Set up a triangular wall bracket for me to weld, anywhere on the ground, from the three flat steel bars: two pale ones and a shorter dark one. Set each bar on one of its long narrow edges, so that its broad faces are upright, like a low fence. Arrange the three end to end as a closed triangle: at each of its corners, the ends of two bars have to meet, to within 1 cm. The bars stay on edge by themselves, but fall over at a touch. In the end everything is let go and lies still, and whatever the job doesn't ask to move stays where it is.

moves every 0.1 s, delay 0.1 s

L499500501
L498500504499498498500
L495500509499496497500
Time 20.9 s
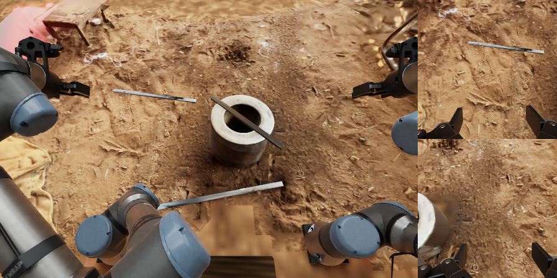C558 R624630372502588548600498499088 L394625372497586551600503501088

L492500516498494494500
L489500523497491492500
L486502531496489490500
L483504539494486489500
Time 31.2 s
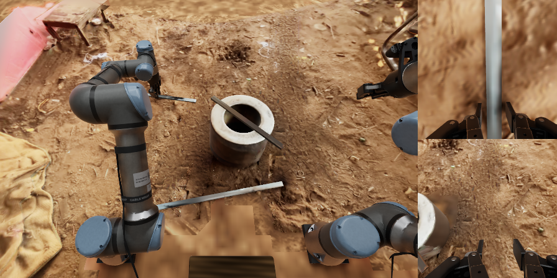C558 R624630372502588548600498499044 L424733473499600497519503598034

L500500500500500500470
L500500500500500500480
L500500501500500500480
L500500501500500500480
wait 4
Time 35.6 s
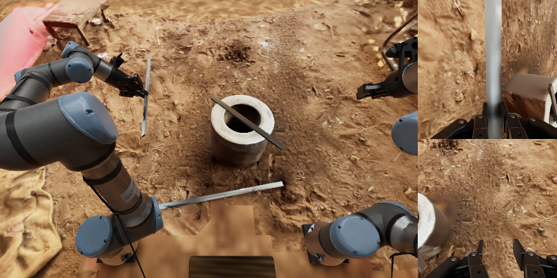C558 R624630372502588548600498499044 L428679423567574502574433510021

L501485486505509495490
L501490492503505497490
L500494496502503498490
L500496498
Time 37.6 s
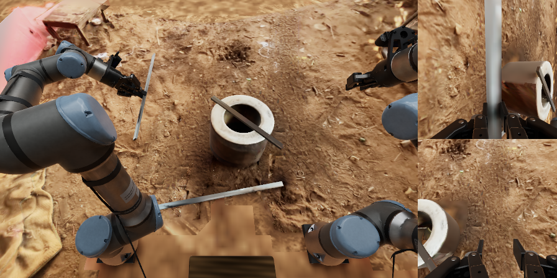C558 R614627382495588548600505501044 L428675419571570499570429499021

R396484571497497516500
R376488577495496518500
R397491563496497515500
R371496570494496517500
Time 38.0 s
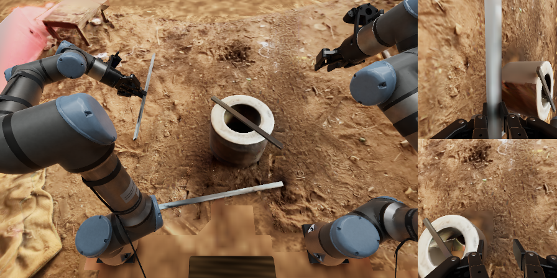C558 R590623400482587546598519503044 L428675419571571499571429499021

R402499551495497513500
R374506558493496516500
R402506542495497512500
R370514549492495515500
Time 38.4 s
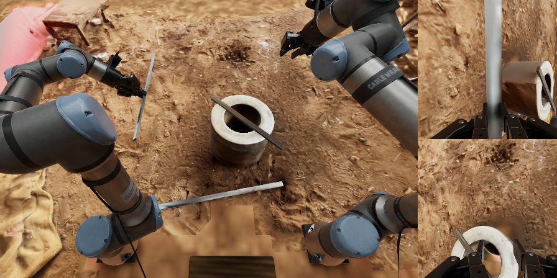C558 R563622416470586541595531505044 L428675419571571499571429499021

R399513536494496512500
R366523540491495515500
R396520529493496512500
R365532530490495514500
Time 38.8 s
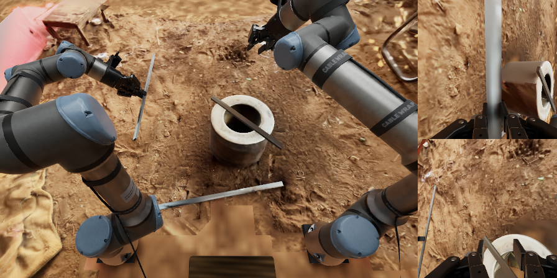C558 R540625425460584536591541506044 L428675419571571499571429499021

R396526521492496511500
R367539520490495513500
R398532513492496510500
R373545509489495512500
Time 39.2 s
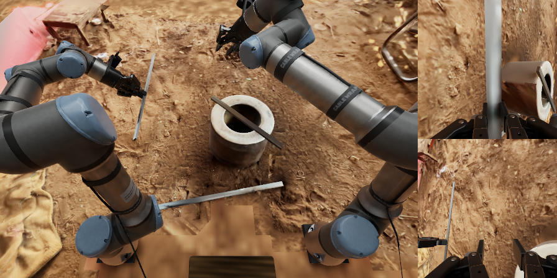C558 R508633434449581528585552506044 L428675419571571499571429499021

R403536504492496509500
R382549499489495510500
R370560491487494511500
R393550491489495509500
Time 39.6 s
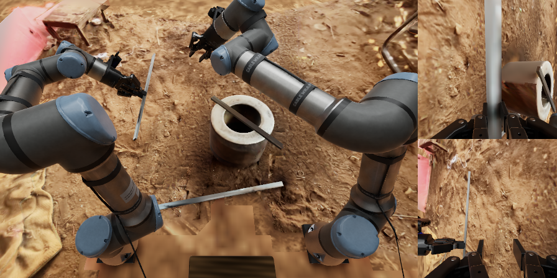C558 R481642437441578520580560505044 L428675419571571499571429499021

R388558484488495509500
R393560478488494509500
R398561474488494508500
R410557474489495507500
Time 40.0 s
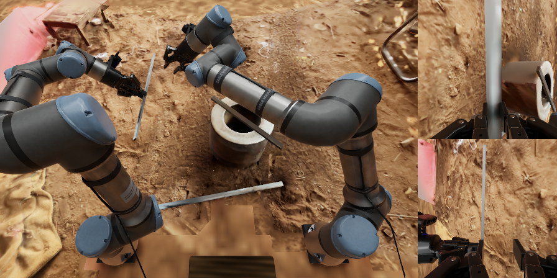C558 R454656434434574510575566502044 L428675419571571499571429499021

R432545478492496505500
R455530484495497503500
R474518490497498502500
R486510495
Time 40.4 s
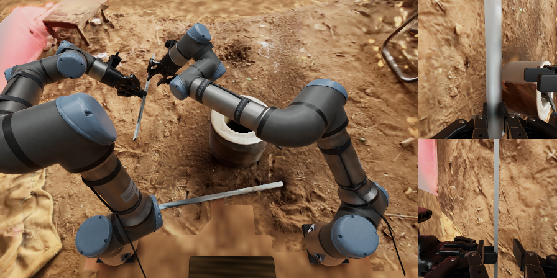C558 R436667430430571502571570500044 L428675419571571499571429499021

R493505497
R496503499
R498502499
hold
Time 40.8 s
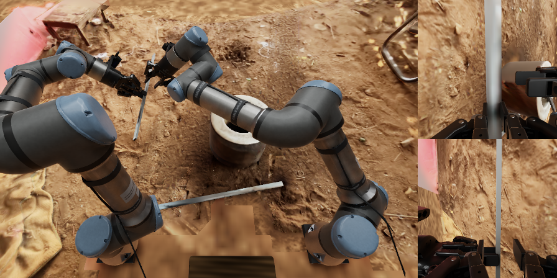C558 R433669429429571501571571500044 L428675419571571499571429499021

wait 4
L505493500501499501490
L510486501
L515480501
L518477501
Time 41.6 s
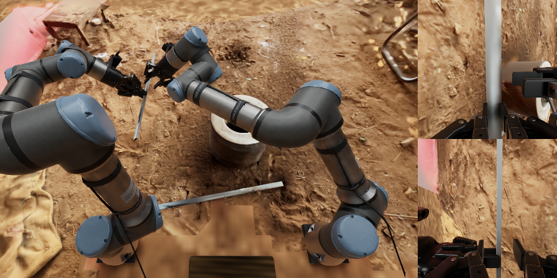C558 R433669429429571500571571500044 L429674419571571499571429499021

L515480501
L512484501
L508489501
L505493501
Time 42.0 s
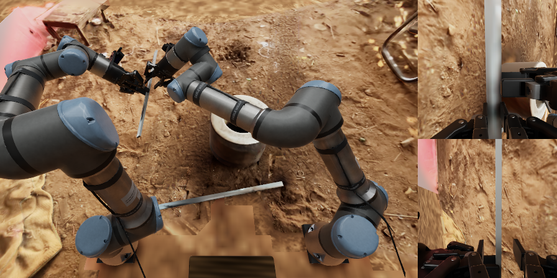C558 R433669429429571500571571499044 L433669419570571500571430499021

L502495500
L501497500
L500498500
hold
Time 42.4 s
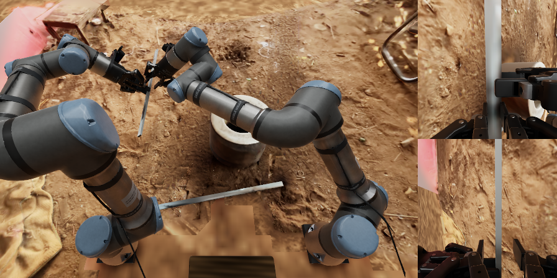C558 R433669429429571500571571499044 L434668419570571500571430499021

hold
hold
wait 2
R500499500500500500460
R500499500500500500460
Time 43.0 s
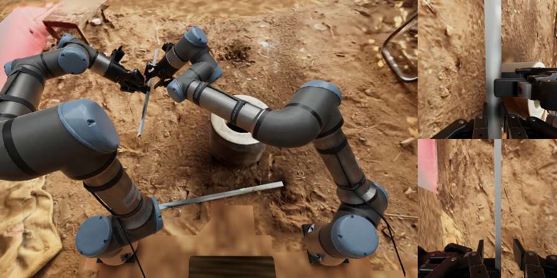C558 R433669429429571500571571500044 L434668419570571500571430499021

R500500500500500500460
hold
R499500500500500500468
R499500500500500500484
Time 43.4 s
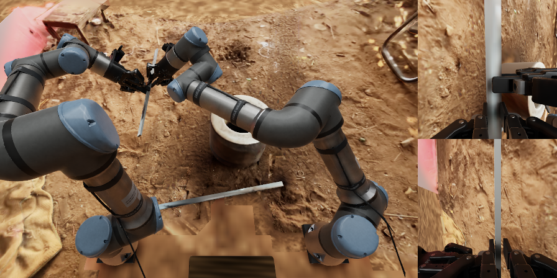C558 R433669429429571500571571500012 L434668419570571500571430499021

R500500500500500500493
R500500500500500500493
R500500500500500500493
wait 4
L500500500500500501523
L500500500500500501523
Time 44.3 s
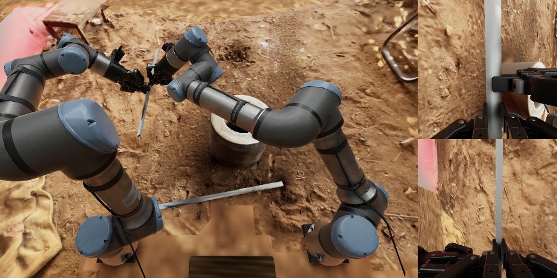C558 R433669429429571500571571499008 L434668419570571500571430499021

L500500500500500500523
L500500500500500500523
L500500500500500500523
L500500500500500500508
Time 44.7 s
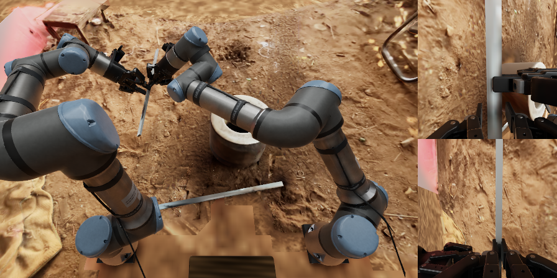C558 R433669429429571500571571499008 L434668419570571500571430499040

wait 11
R502510503500501497493
R511536508500503489493
R525573515500504477493
R544612519500505464493
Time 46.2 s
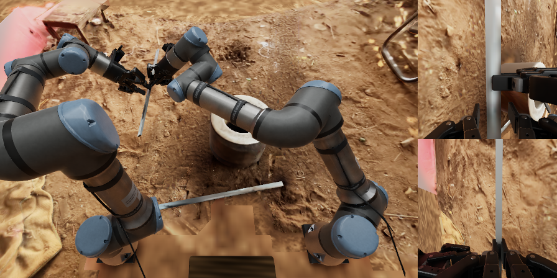C558 R434670429430571501571570499008 L434668419570571500571430499044

R540599515500504469493
R557614514500503461493
R573619511500501456493
R562595508500500464493
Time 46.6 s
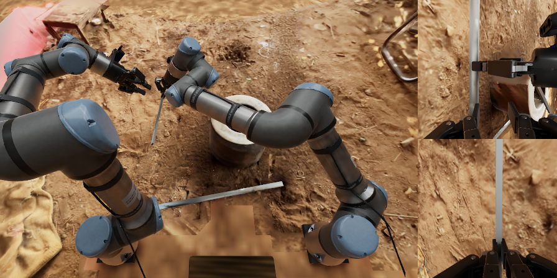C558 R443693433450587503587550495008 L434668419570571500571430499044

R571594505500498461493
R570582502499497464493
R562567501499496469493
R546547500499497477493
